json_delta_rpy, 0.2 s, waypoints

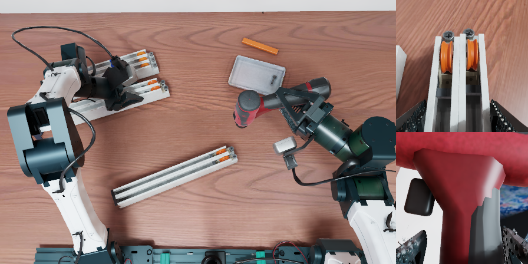R 311 -134 296, 68 74 -2, -16 18 97, 61. L 450 219 58, 22 -73 -65, -95 -32 4, 42. Camera 21 10 900, 34 4 -94, 1 -100 -4

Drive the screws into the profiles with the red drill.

{"right": {"position": {"x": -0.2, "y": 0.7, "z": -30.5}, "rotation": {"roll": 0.0, "pitch": 5.0, "yaw": 0.3}, "grip": 0.20}, "left": {"position": {"x": 8.0, "y": 6.1, "z": -2.1}, "rotation": {"roll": 0.0, "pitch": -2.4, "yaw": 0.1}, "grip": 0.00}}
